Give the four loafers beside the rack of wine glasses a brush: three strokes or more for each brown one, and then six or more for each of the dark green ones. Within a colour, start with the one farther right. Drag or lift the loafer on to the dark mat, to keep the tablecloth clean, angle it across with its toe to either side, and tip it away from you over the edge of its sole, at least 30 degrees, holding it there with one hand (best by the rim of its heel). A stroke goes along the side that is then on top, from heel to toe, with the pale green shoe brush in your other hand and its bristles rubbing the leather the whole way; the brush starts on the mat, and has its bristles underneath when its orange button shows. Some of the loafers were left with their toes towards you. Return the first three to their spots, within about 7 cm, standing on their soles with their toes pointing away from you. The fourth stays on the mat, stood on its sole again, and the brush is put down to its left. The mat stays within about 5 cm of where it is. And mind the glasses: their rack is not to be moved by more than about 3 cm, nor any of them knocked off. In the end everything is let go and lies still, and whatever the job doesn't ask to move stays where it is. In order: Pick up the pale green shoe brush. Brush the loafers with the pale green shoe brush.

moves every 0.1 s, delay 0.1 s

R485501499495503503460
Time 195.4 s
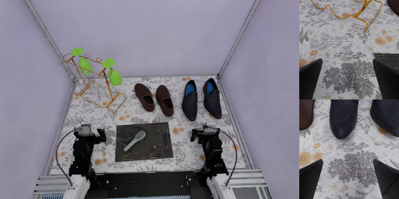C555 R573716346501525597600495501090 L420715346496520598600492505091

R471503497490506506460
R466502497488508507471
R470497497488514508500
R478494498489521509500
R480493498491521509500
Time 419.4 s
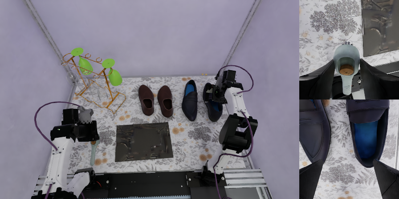C555 R593707386502589546599504489090 L425706330521588543598479494042

R456518492499498501500
R458523491499498501500
R461526491
R463527492500499501500
R467524494
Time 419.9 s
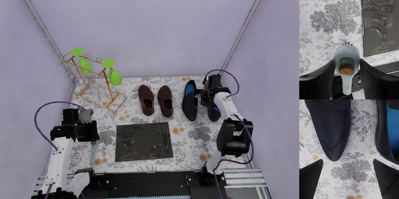C555 R578713381498589545600504496090 L425706330521588543598479494042

R472521496501500500500
R476518497
R480516498501501500500
R485514497
R491514498
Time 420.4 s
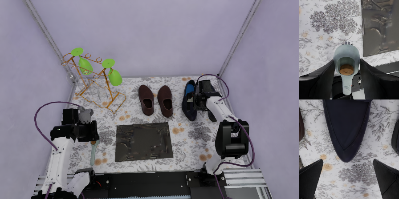C555 R569718379497589545600504498090 L425706330521588543598479494042

R495515499
R496518499
R496519498
R496520498
R496520498
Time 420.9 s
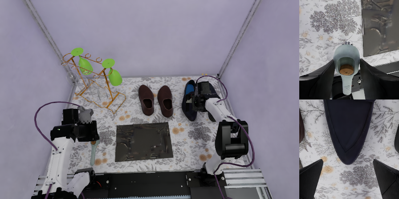C555 R569720380497588547600504498090 L425706330521588543598479494042

R496518498
R496516498
R496515497
R496515496497501500500
R496514496497501500500
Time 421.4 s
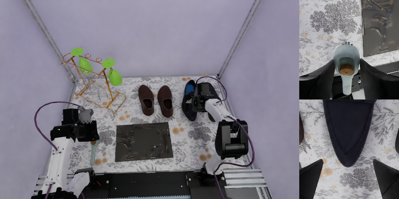C555 R569721380498588548600504497090 L425706330521588543598479494042

R497511497
R498509499
R500507499
R500504499
hold
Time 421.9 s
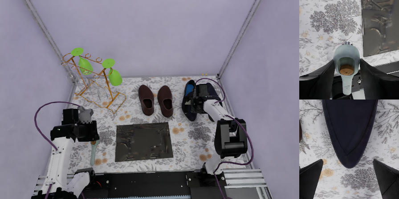C555 R568724379498589546600504496090 L425706330521588543598479494042

hold
hold
R499512500
R498523501500499501500
R498524501
R498524504
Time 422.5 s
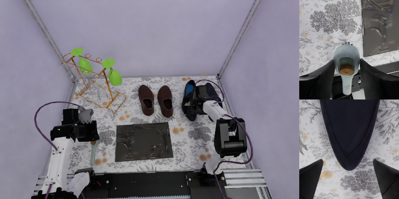C555 R568730378498590544600504496090 L425706330521588543598479494042

R499518509
R499515511503499501500
R499515510
R499511508
R499506509
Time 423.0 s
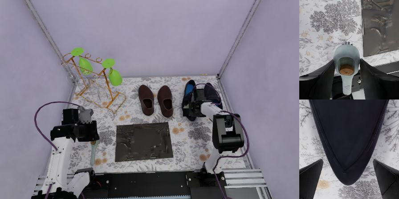C555 R568737380498590544600504496090 L425706330521588543598479494042

R499502510
R499501512
R499500514
R500497517
R500493517503499501500
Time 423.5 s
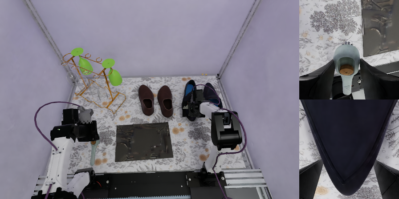C555 R568740381498590543600504496090 L425706330521588543598479494042

R500492514503499501500
R500492511503499501500
R500493509503499501500
R500493509503499501500
R500492509503499501500
R500493509
R500493508
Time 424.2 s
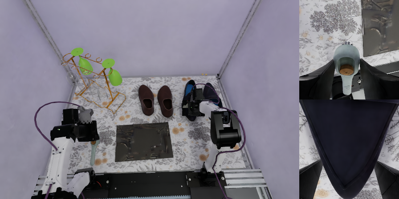C555 R568740383498590544600504496090 L425706330521588543598479494042

R500495506
R500498503
hold
hold
hold
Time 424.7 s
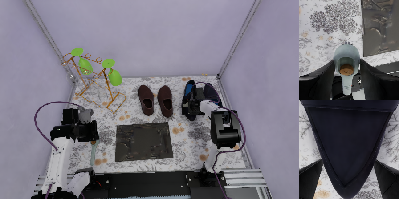C555 R568738384498589546600504496090 L425706330521588543598479494042

R499500501500499500460
R499500501500499500460
R499500500500499500460
R499499500500500500460
R499499500500500500460
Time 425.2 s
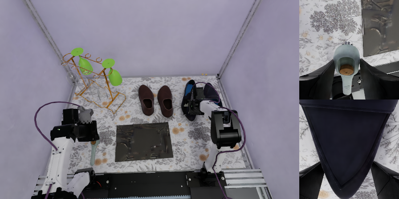C555 R568739385498589546600504497077 L425706330521588543598479494042

R499499500500500500460
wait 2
R496484485
R493469470500501500490
R488470456500503500490
R484473446500505500490
R483483446500508500490
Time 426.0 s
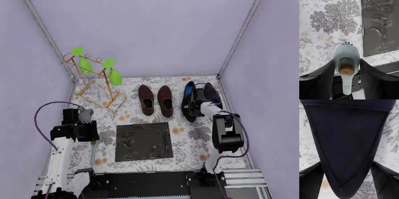C555 R566734378497589545600505498077 L425706330521588543598479494042

R490492461500508500490
R490497463499511499490
R488498462499513498490
R483499455499515498490
R488498461499513498490
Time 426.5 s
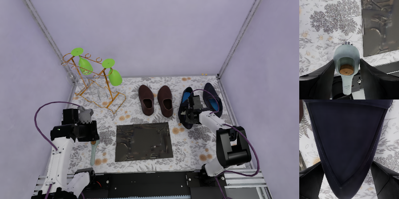C555 R557731363498589546600506492077 L425706330521588543598479494042

R487498463499515498490
R486498465499518498490
R481500460499519497490
R488500464498517497490
R488501466498519497490
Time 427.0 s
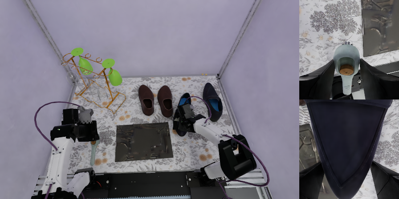C555 R547730352501589545598508484077 L425706330521588543598479494042

R488501467499521496490
R483501464499522495490
R490501469499519496490
R489499474499521496490
R487498478499523495490
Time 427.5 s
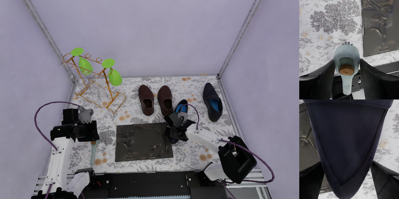C555 R535730341505590544595509470077 L425706330521588543598479494042

R479499476499524494490
R488501480500520494490
R489501482500521494490
R488500483500522494490
R483499482500522492490
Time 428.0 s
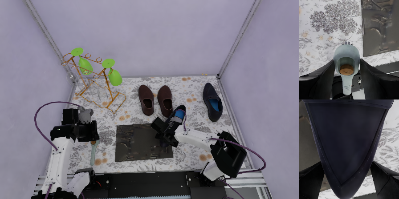C555 R521730335512591540588509454077 L425706330521588543598479494042

R489500484500519492490
R495503487501517492490
R502505491501516492490
R503507493501514492490
R505507492500512492490
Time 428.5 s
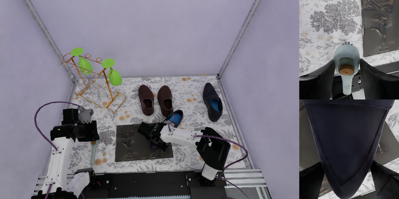C555 R510731332517591538581509442077 L425706330521588543598479494042

R507506492500511492490
R508504491500510492490
R509504491499509492490
R510504491499508492490
R511504491499507492490
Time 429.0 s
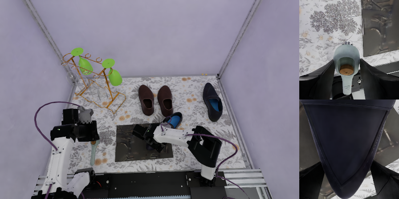C555 R506733331521591537576509436076 L425706330521588543598479494042

R510504491499507493490
R512503490499506493490
R514502490499505493490
R516502490499504493490
R517501491498504493490
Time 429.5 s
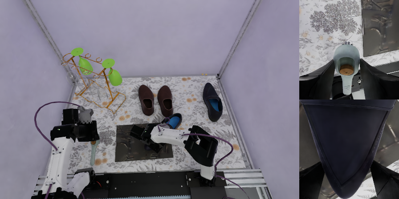C555 R504734331521590537575509434076 L425706330521588543598479494042

R517501491498504492490
R517501492498504492490
R518501492498503492490
R518501493498502493490
R517501495499502493490
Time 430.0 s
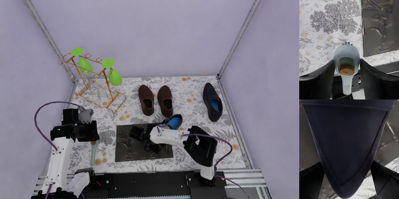C555 R504734330524590535573508432076 L425706330521588543598479494042

R515501497499501494490
R512501498500500495490
R508501500501499496490
R506501501
R504500502
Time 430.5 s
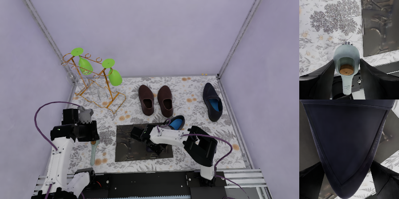C555 R507734328528590534572504431076 L425706330521588543598479494042

R503500503
R501499503
R500499503
R500499503
R500499503
R500499503
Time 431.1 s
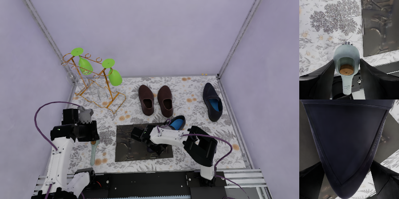C555 R508735328529590534572503431076 L425706330521588543598479494042

R499499503
R499499502
R498499502
R498499502
R498499502
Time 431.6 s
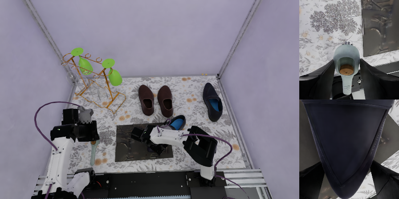C555 R509735329529589535572503431076 L425706330521588543598479494042

R498499501
R499506501
R500512500
R500512500500500501515
R498510499499500502515
R496507499498501503515
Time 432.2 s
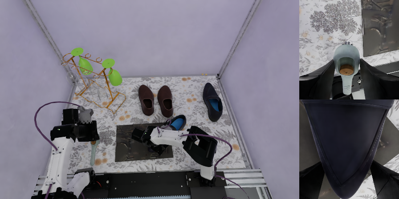C555 R510736329531588537573503432089 L425706330521588543598479494042

R495507498497501503500
R494507496497501503500
R494507496496501503500
R495507495496501503500
R493488492496501503500
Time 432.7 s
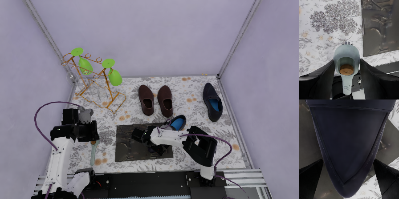C555 R510736330530587538573504432090 L425706330521588543598479494042

R491468489496501503500
R488444487497501502500
R485424484
R492438484
R503458485
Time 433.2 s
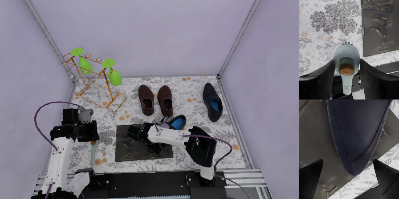C555 R502722328527589537574506433090 L425706330521588543598479494042

R513480487497502498500
R510488490497502499500
R505489492
R503489493
R502489495
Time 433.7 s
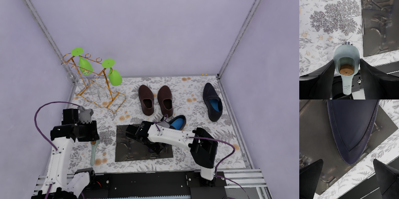C555 R505719326530589535574502432090 L425706330521588543598479494042

R501491497
R499494498
R498498499
R497500500
R497500501
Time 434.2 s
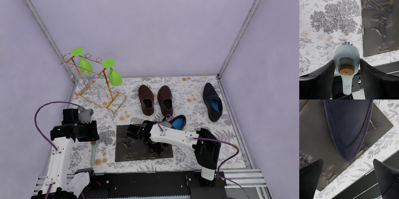C555 R506717325529589534573503431090 L425706330521588543598479494042

R497500501
R498501501
R499501501
R499502501
R499502501
R499502501
hold
R502500505501492500460
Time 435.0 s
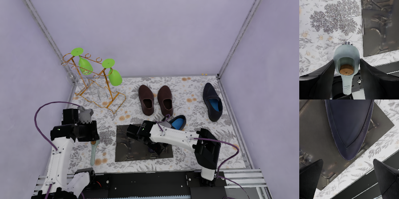C555 R505716325528590534573503431090 L425706330521588543598479494042

R504499509501483500460
R506497513502476500460
R510494516503471500478
R509492519504470501482
R510492522504469500493
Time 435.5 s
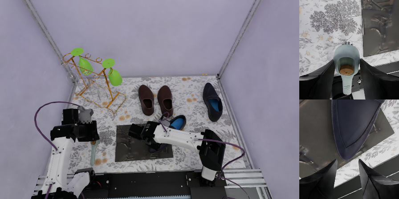C555 R506716326520590538585503447034 L425706330521588543598479494042

R509494522505468500500
R507495521505467500500
R507495520504467500500
R504494519504467501500
R504494519503467501500
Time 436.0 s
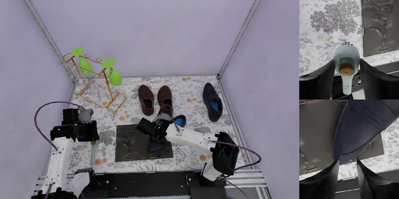C555 R511714332504589545599504483030 L425706330521588543598479494042

R504495518503466501500
R503495517503466502500
R503494517504466502500
R502494517504465503500
R502494517504465503500
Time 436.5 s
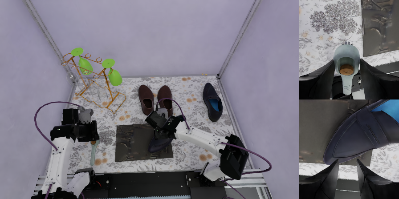C555 R514712336488590543598504519030 L425706330521588543598479494042

R501494517504465503500
R501494516504465503500
R501493516505465504500
R502493516505465504500
R502492516505465505500
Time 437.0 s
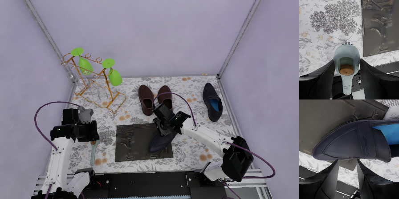C555 R517711341473590535585506552030 L425706330521588543598479494042

R502492516505464505500
R501490516505464505500
R500489517506464505500
R499491517505464505500
R501496515503464503500
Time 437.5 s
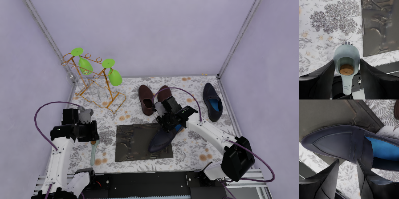C555 R520708346459588525561506579030 L425706330521588543598479494042

R503499513502464503500
R504499512502464503500
R504498511502464504500
R504498511502464504500
R504499510501465504500
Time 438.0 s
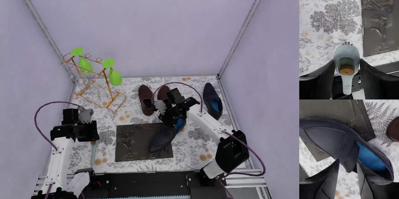C555 R522707350453588511532505595030 L425706330521588543598479494042

R505499509501465504500
R505500508500465504500
R506501507500465504500
R506503506499465504500
R507505505499466504500
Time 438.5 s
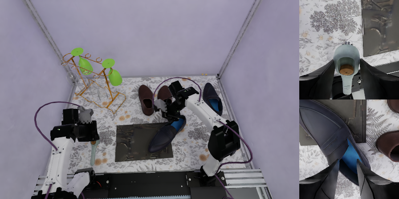C555 R525706356452588495495503600030 L425706330521588543598479494042

R508507505498466505500
R508508505498466505500
R509509505498467505500
R508509503498468505500
R506507499497476505500
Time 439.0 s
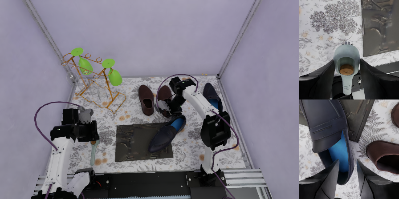C555 R528708361458588477455502589030 L425706330521588543598479494042

R504508497497484504500
R503510495497491504500
R503511496497496503500
R503514497496498503500
R503517497496499502500
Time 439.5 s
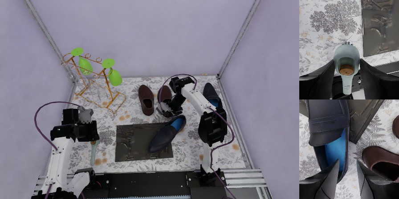C555 R529709361460587471443501582030 L425706330521588543598479494042

R502517498497500502500
R501515499497500502500
R501512500498500503500
R501509501498500503500
R501509501498500503500
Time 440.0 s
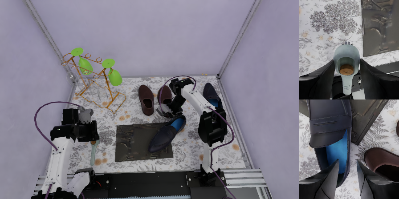C555 R529712360460587470443502582030 L425706330521588543598479494042

R501509500497500503500
R501509500497500503500
R501508500497500502500
R499506499498500502500
R497502499
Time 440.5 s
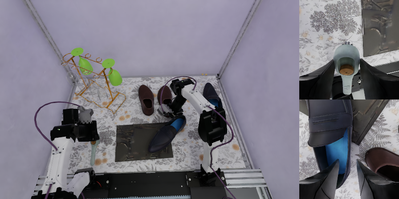C555 R530714361460586469442503582030 L425706330521588543598479494042

R497499499
R498498500
R499498500
hold
hold
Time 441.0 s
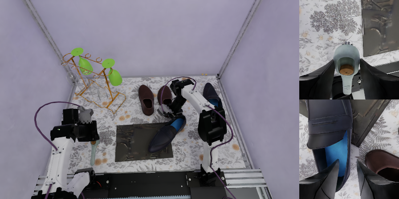C555 R529714360459585468442502582030 L425706330521588543598479494042

hold
R501513500
R502528499
R503529499
R501533503
R499536508503500501500
R500532507
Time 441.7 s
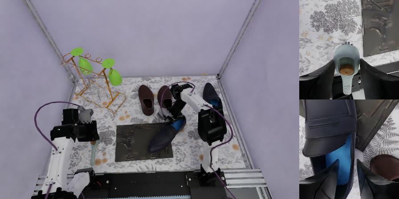C555 R530724359459585467442503582030 L425706330521588543598479494042

R500527506
R500518507
R500510506502501500470
R500507503501501500470
R501505501500501499481
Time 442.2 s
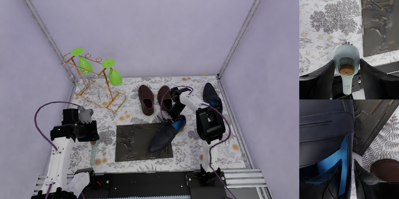C555 R530730360458585469442501582009 L425706330521588543598479494042

R502505499499500499492
R502505499499500499492
R502505500499500499492
R502505500
R502505500
R502491499
R502477499
R502464499
R502451499
R502455497
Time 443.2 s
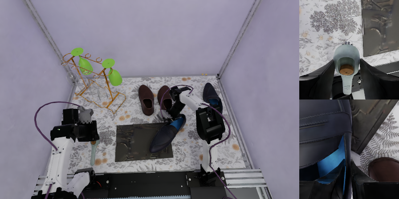C555 R529727362459586470442501581008 L425706330521588543598479494042

R502464491
R503475486496501499492
R503478486497501500493
R502478489
R501479491
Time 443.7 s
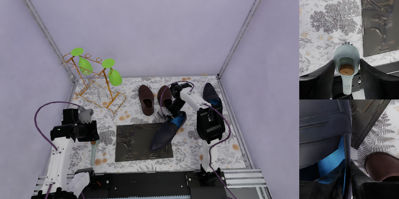C555 R530724362459586469442502581008 L425706330521588543598479494042

R501479491
R500479493
R499482496
R499488498
R499497499
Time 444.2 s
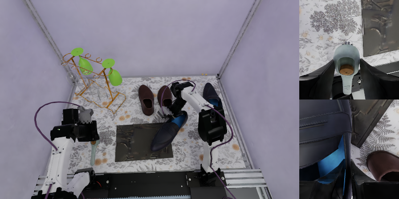C555 R530718360459586469442502581008 L425706330521588543598479494042

R499503500
R498505501
R498505501
R498505501
R498505501
R498504501
R498505501
R499505501
